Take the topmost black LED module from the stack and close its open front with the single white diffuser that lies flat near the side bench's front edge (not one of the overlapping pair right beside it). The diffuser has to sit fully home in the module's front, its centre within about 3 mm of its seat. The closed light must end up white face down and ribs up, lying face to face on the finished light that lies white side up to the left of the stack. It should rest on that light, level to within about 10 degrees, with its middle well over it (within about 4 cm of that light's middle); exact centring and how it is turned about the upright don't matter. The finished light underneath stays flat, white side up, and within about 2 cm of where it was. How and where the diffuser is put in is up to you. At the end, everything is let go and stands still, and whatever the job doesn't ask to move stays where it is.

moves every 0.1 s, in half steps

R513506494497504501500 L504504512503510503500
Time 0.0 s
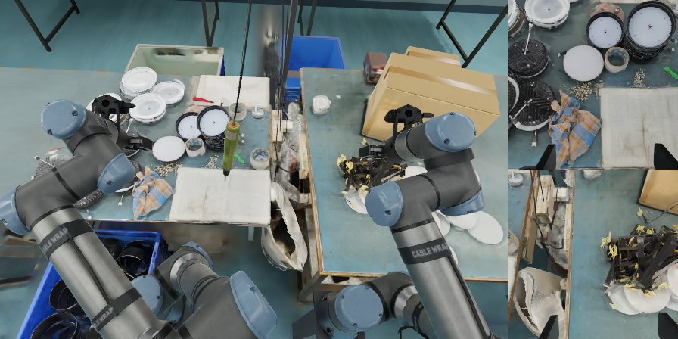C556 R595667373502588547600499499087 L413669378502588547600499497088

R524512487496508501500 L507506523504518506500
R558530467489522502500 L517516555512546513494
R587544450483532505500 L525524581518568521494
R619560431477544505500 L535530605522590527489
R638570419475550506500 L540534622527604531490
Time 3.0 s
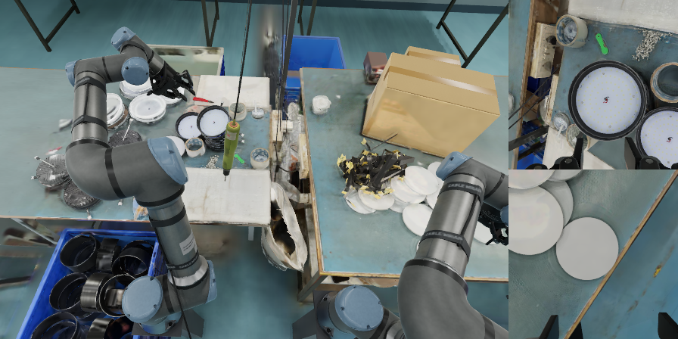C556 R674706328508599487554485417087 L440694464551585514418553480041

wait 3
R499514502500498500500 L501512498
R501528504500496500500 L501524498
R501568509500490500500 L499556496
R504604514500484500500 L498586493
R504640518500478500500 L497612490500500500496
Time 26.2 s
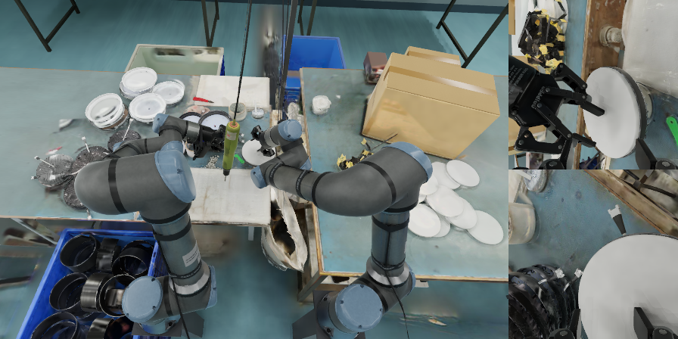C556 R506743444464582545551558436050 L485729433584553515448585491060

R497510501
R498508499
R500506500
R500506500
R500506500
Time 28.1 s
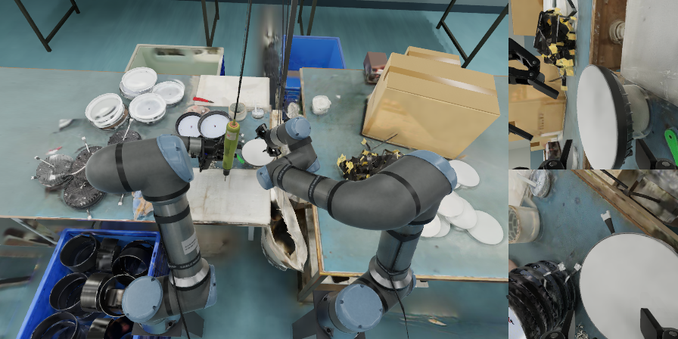C556 R512732436464582545551557436063 L490746435592534517466594494060

R582404397500500500519 L552562510503500480500
R582406397500500500516 L558542510502500488500
R575414407500500500515 L554528508500500494500
R567424415500500500512 L548518508
R552442436500500500510 L534510505501500498460
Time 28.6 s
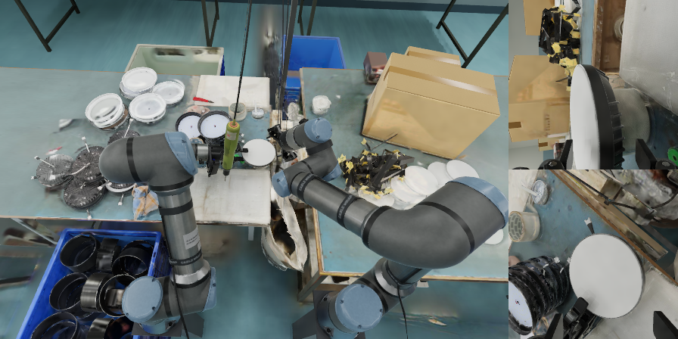C556 R524719422464582545551557436081 L498752436595528517473596495060

R539456450500500500507 L522504503500500500460
R526472467 L512500502500500500460
R515484480 L506500502
R510492489 L504500501500500500460
R506496494 L502502501500500500466
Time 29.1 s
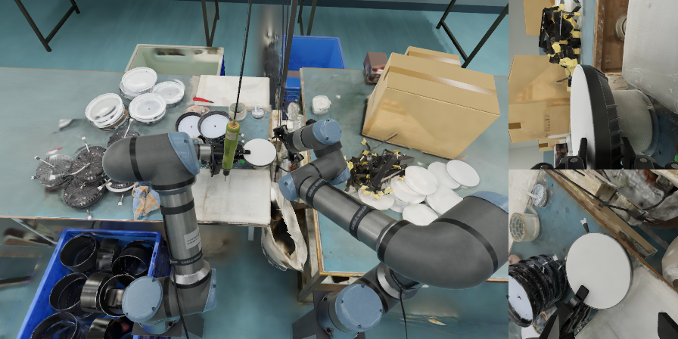C556 R527714417464582545551557436086 L500752436595528517473596495034

R503498497 L502502501500500500467
L500502500500500500467
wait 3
L500492500
L498482499499500504490
L498456499497500508490
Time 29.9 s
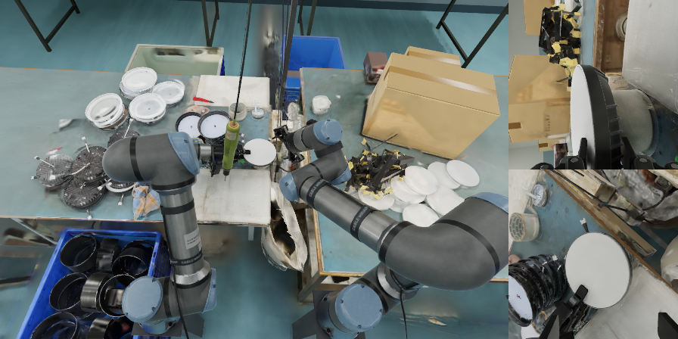C556 R528714417464582545551557436086 L500752436594528517472596495033

L496430499498500512490
L492406499490496516490
L489390500483492518468
L483378500462478518470
L477370500443468518471
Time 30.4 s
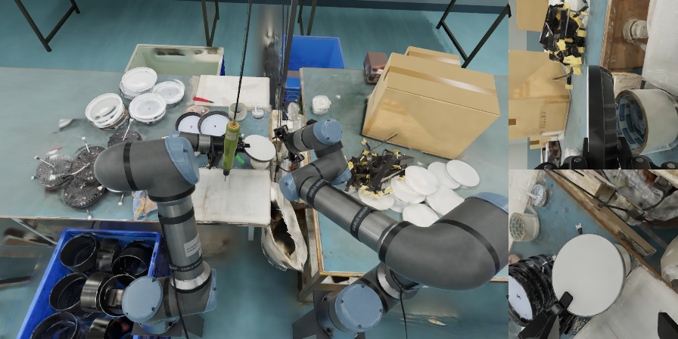C556 R528714417464582545551557436086 L498739436591537517465593486029

L468364500418452518471
L463360498399440518471
L456360498384430517490
L453360496376422516490
L439372494378416504490
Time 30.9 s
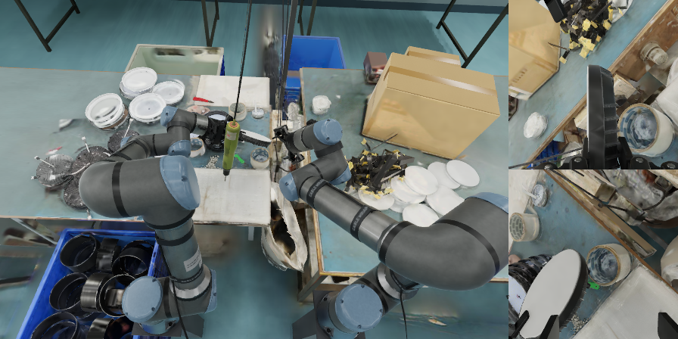C556 R528714417464582545551557436086 L493719436581555519470567432029

L427386491382410493490
L405412488393400473490
L384434487404390458490
L365458487417380446490
L353474485426372438490
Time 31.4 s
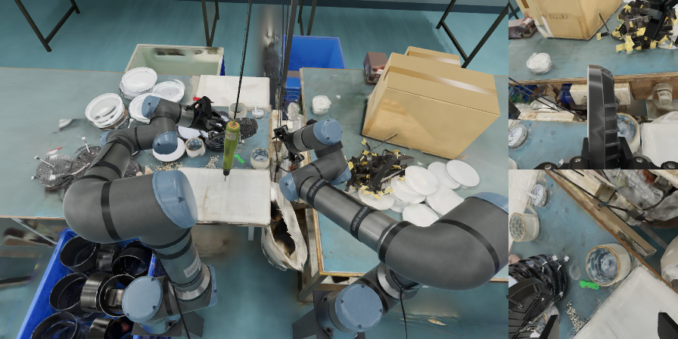C556 R528714417464582545551557436086 L478707435576557530523519405029

L343484483432366434490
L337490482435362431490
L333492480436358429490
L326494478436354427490
L317496477433348424490
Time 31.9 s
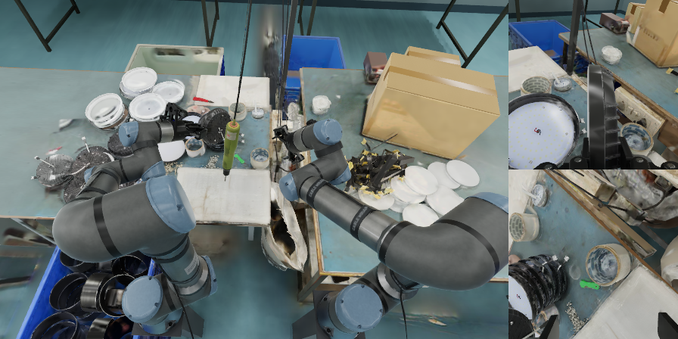C556 R528714417464582545551557436086 L457706434564550559575478438029

L309496476432342421490
L305498477433336418490
L303502476436332416490
L312518479448334412490
L326532484459336410490
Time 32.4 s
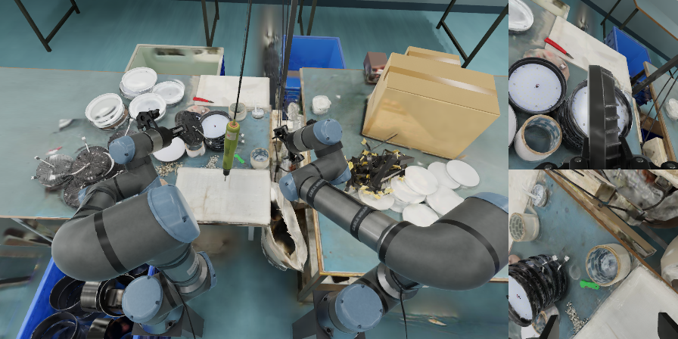C556 R528714417464582545551557436086 L433707431533555577581441508029

L351560491483344409490
L374584497504350410490
L399608505525356416490
L419624508540362421490
L438624508545374431490
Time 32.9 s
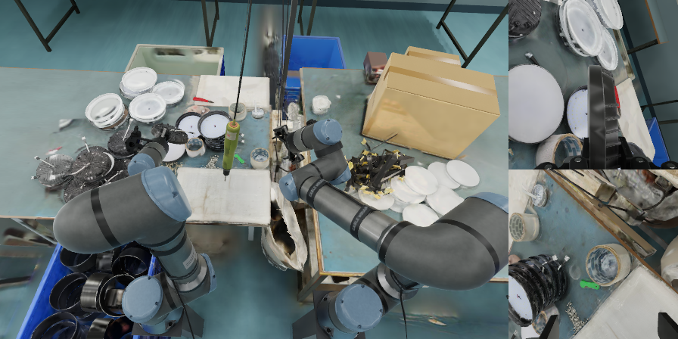C556 R528714417464582545551557436086 L415720432494550586529418550029

L452616504548388441490
L466590501539414454490
L477568498531436466490
L485540499522460478490
L492522499513478488490
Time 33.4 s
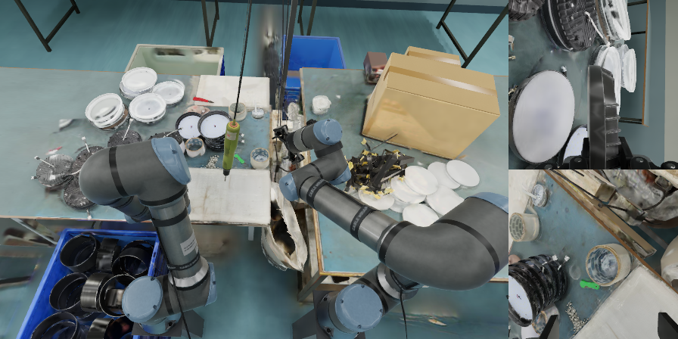C556 R528714417464582545551557436086 L410733433466539585488408537029

L496510499508488494490
L498504499503494497490
hold
hold
hold
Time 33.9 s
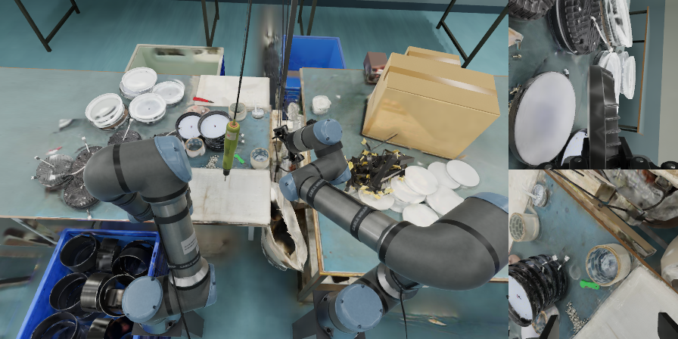C556 R528714417464582545551557436086 L410734433463538585485407535029

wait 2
L499504504
L497510509
L491526520
L485542531
L478556539
L476566545
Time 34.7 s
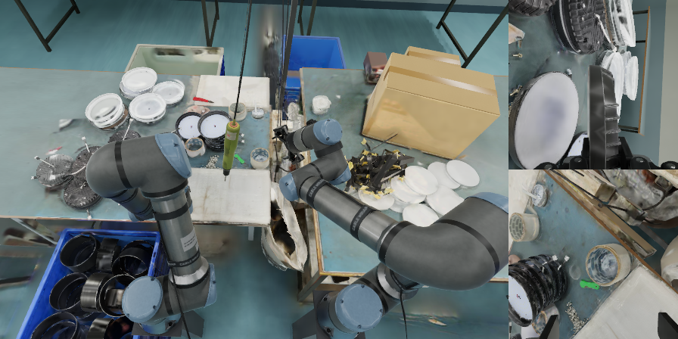C556 R528714417464582545551557436086 L408738436463538585485407535029

L477562541
L482558534
L487544525
L490532516
L495520509500500500514
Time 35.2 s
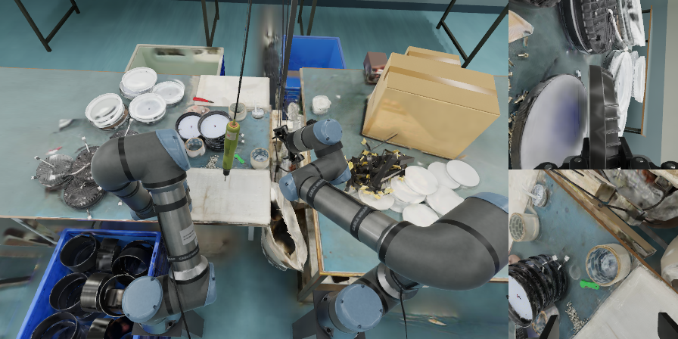C556 R528714417464582545551557436086 L406746441463538585485407535029

L496512505
L499506504500502500511
L501504503500502500511
L502514501491502497515
L501522498481500493507
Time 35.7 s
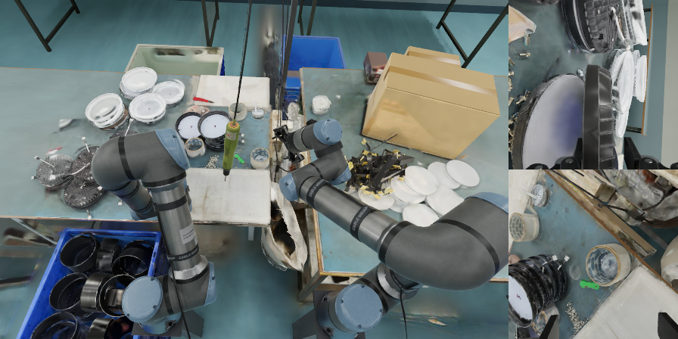C556 R528714417464582545551557436086 L406748441464539585485408536040

L502534494475500491510
L504540489474500489510
L506544483476500490500
L507546479478500490500
L508542477480500491500
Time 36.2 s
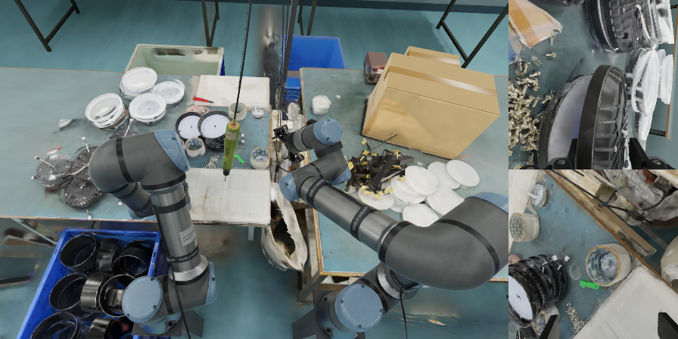C556 R528714417464582545551557436086 L406754440466551579480414547050

L509538475484500492500
L509532475487500494500
L509528474491500497500
L508520477494500498500
L507516479
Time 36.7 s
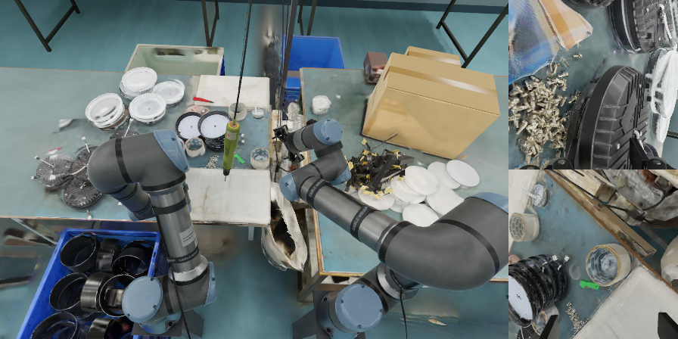C556 R528714417464582545551557436086 L408758437468557576478418552050

L505510485
L503508491
L502504494
L501504496
L501502496
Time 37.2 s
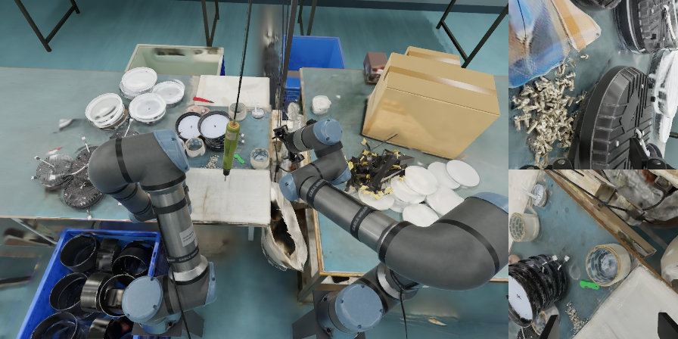C556 R528714417464582545551557436086 L408759435468557576478418552050

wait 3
L502500494
L505500491
L508494482
L514490473498500499500
L516464465496500499511
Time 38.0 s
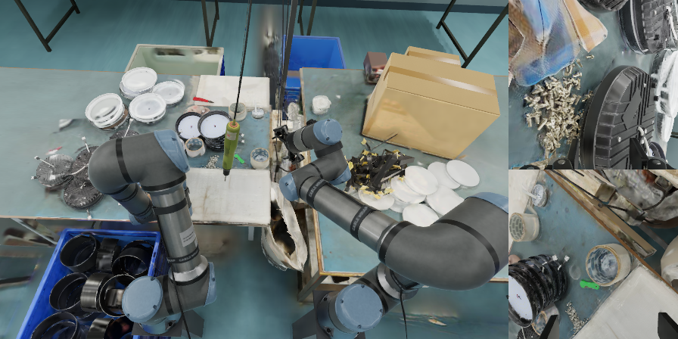C556 R528714417464582545551557436086 L409759433468557575478418553050

L520438460494500498511
L520406460494500498525
L519378462495500496525
L517374468495500496524
L516376472495500496523
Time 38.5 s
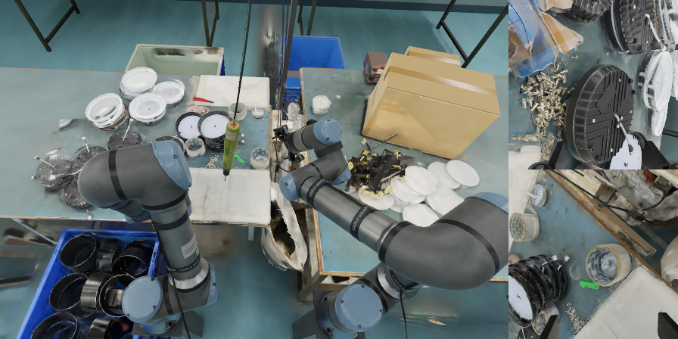C556 R528714417464582545551557436086 L412746428468560574477420555074

L512400479496500499513
L510422484496500499512
L506448489
L505468493
L501482496
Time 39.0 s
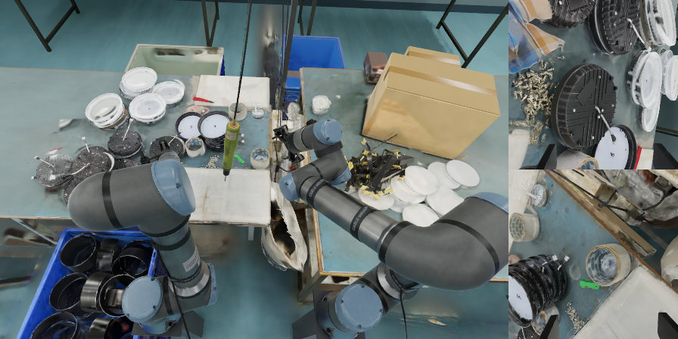C556 R528714417464582545551557436086 L413735425469562572476421557087

L500488500
L499492502
L499494502
L499496502
hold
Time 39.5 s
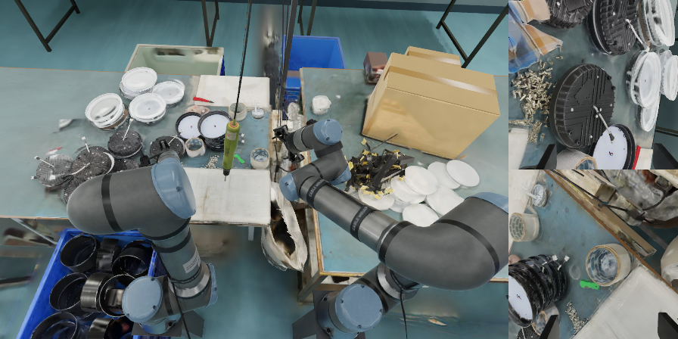C556 R528714417464582545551557436086 L413734425469562572476421557087

hold
hold
hold
hold
hold
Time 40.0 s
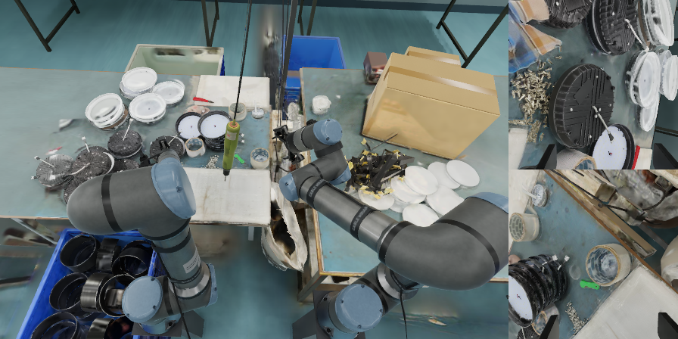C556 R528714417464582545551557436086 L413734425469562572476421557087

hold
hold
hold
hold
hold
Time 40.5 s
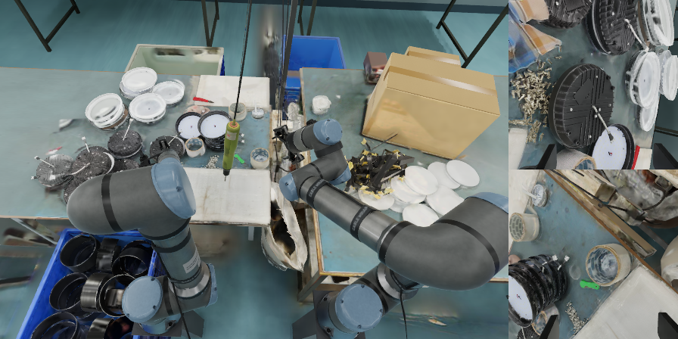C556 R528714417464582545551557436086 L413734425469561572476421557087

hold
hold
hold
hold
hold
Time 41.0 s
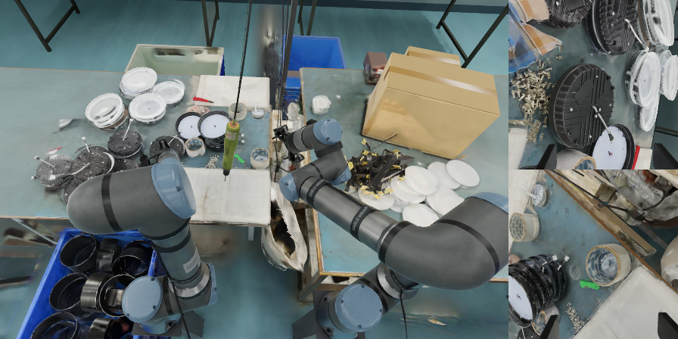C556 R528714417464582545551557436086 L413734425469561572476421557087

done
